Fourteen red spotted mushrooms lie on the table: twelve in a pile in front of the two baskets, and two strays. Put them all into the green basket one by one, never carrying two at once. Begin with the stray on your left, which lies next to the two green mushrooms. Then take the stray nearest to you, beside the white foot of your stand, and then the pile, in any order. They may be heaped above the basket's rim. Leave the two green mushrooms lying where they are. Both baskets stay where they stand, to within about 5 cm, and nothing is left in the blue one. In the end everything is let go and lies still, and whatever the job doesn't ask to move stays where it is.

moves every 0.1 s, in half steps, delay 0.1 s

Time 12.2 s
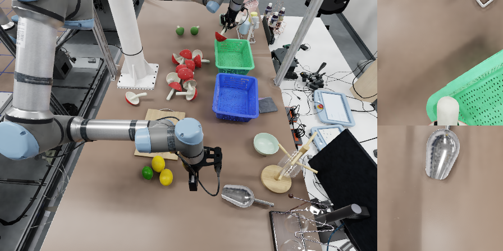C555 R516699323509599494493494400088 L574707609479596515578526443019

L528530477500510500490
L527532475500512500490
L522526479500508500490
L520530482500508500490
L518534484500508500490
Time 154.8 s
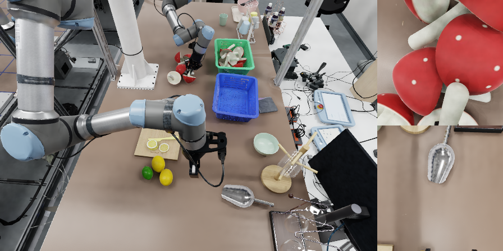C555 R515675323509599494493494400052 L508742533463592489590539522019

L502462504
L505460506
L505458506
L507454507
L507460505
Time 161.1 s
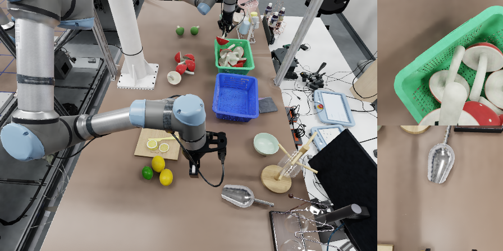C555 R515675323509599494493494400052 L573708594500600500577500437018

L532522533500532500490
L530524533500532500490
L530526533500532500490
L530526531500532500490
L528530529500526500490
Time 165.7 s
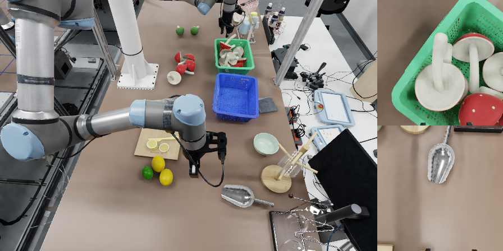C555 R515675323509599494493494400052 L573708594500600500556500417052

hold
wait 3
L495504493
L478514468498496502500
L454528433497490506500
L421546388495484509500
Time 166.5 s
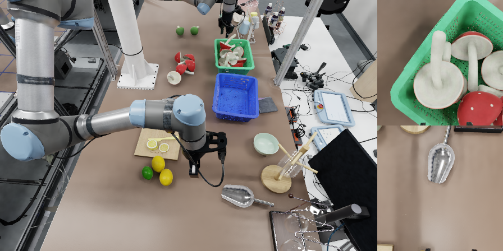C555 R515675323509599494493494400052 L572708593500600500557500418052

L386560346493478513500
L349574310494472517500
L373560345496478515500
L347562326496474519500
L317564314494470521500
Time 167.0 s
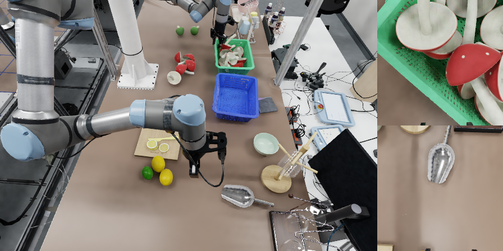C555 R515675323509599494493494400052 L556716571493600497565502424052

L350550348496476517500
L318552332496472521500
L292548323497468523500
L331538358498474518500
L306534351499472522500
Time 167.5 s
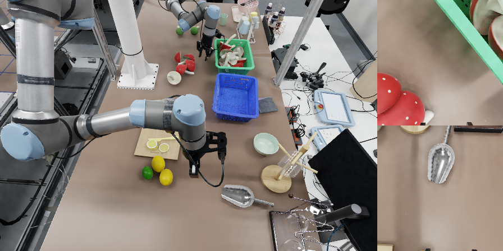C555 R515675323509599494493494400052 L530724546484598493575507434052

L294528353501472524500
L334520384500478520500
L324516385500476520500
L331512395502478520500
L340508406502480518500
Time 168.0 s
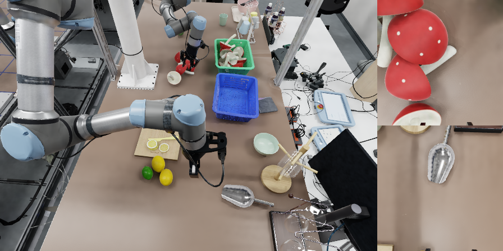C555 R515675323509599494493494400052 L502728525475596490582516444052

L371506426502484514500
L412502450501488510500
L446502472501492506500
L472502485
L487502493
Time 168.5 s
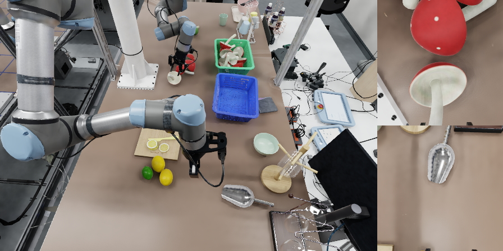C555 R515675323509599494493494400052 L485729515469594488585522451052

L496502496
hold
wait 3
L496512500
L492522499
L490532497
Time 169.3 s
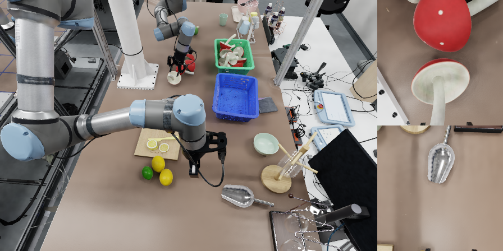C555 R515675323509599494493494400052 L484729514469594488585522452052

L488540497
L486546498
L486548498
L488542497
L488540499
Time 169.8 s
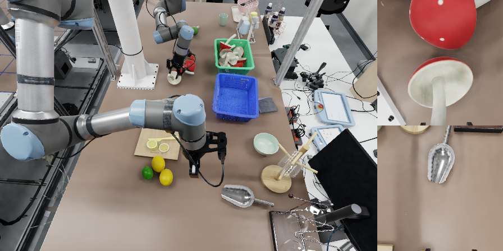C555 R515675323509599494493494400052 L482735513469594488585522452052

L490536499
L492528501500500500460
L494520503500500500460
L496514502500500500460
L498510502
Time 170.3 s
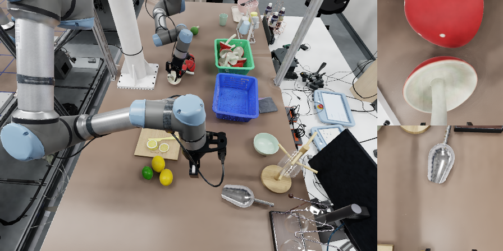C555 R515675323509599494493494400052 L480739513469594488585522452047

L498508504502500500460
L500506504502500500472
L500498504502500500480
L500490504502500500480
L500478502502500500480
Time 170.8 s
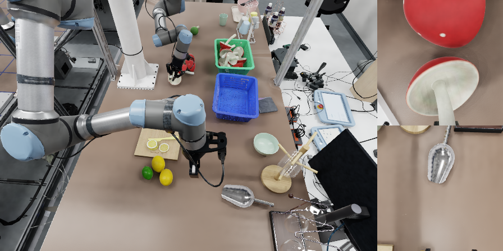C555 R515675323509599494493494400052 L480740513469594488585522452020

L500464502
L500454498
L502456498
L504454496
L504452496
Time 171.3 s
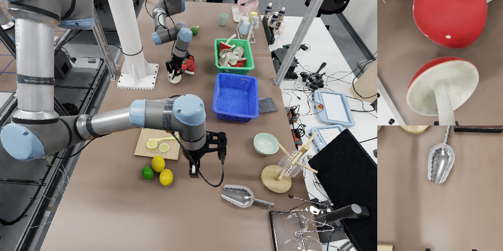C555 R515675323509599494493494400052 L480736514469594489585523452020

L504448496
L504454496
L502454496
L502452496
L502448496
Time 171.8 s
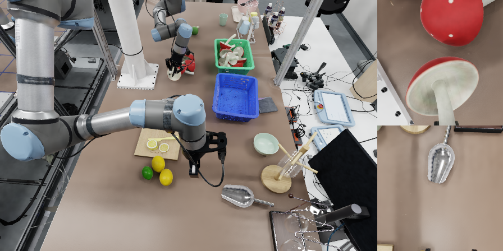C555 R515675323509599494493494400052 L480730514469594489585523452020

L502454496
L504454498
L504452498
L504448498
L504454496
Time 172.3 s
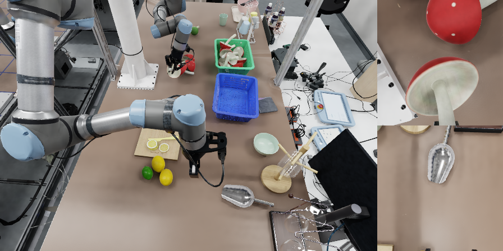C555 R515675323509599494493494400052 L480724514469594489585523452020

L502466496
L502476496
L502484498
L504488498
L504490498
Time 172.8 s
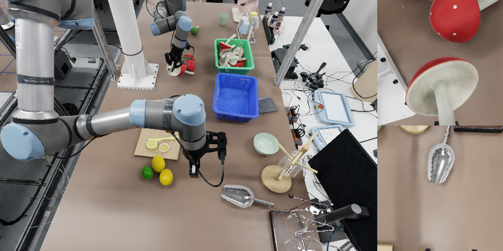C555 R515675323509599494493494400052 L479720513469594489585523452020

L504492498
L502494498
hold
hold
hold
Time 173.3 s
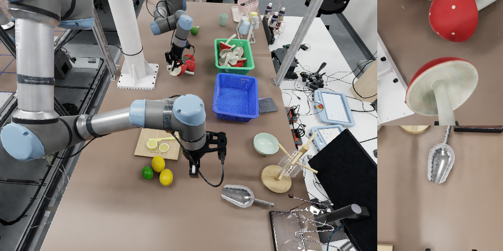C555 R515675323509599494493494400052 L480719513469594489585522452020

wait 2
L532504500502494498490
L623502502509478491490
L753490515518456484490
L737490515516460484490
L847464541524440477490
L772466537518452482490
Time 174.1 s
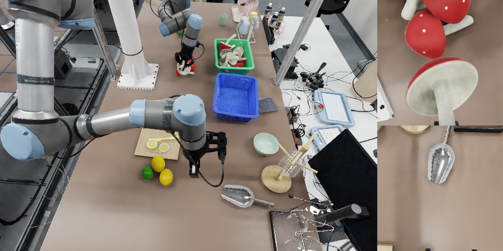C555 R515675323509599494493494400052 L501719514475596490591520464020

L705470531513464486490
L785438564516448482490
L724448553513458486490
L825402597518438480490
L759416583514450484490
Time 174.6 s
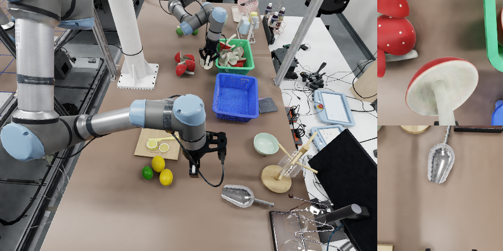C555 R515675323509599494493494400052 L541712520486599493598513489020

L695434566511462489490
L735402598510452485490
L676424578509462489490
L714396606510452485490
L689402599509458487490
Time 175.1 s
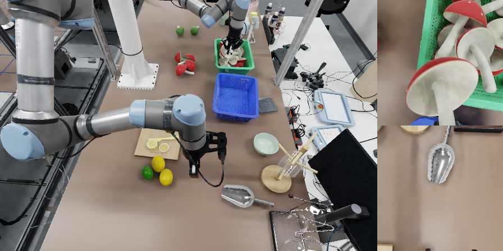C555 R515675323509599494493494400052 L576700533495600497599506514020

L644422578507468491490
L595446553503478494490
L552470530502488496490
L526486515500494498490
L513494507
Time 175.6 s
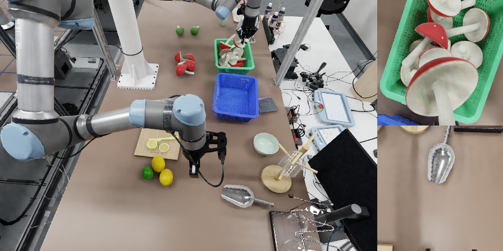C555 R515675323509599494493494400052 L596689543500600500596500528020

L506498503
hold
hold
hold
hold
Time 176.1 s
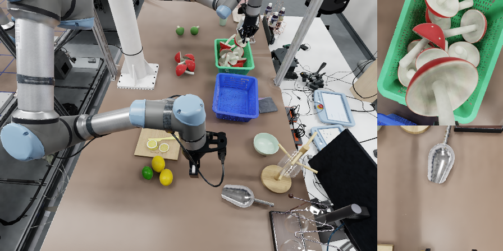C555 R515675323509599494493494400052 L597689544500600500596500529020

hold
L506510501
L513518505
L521528506
L525532505
L527536505
L527538505
L527540505
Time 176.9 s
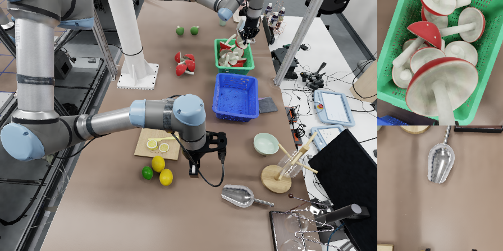C555 R515675323509599494493494400052 L600693545500600500596500530020

L527540505
L525542505
L523544503
L521544504
L520546502
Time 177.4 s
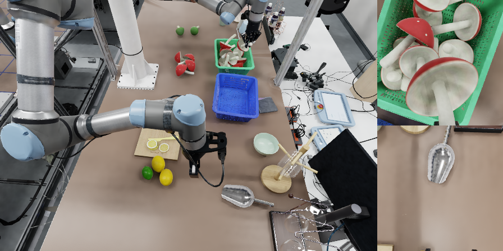C555 R515675323509599494493494400052 L604698546500600500596500530020

L518546502
L516548502
L514548500
L512548501
L510550501
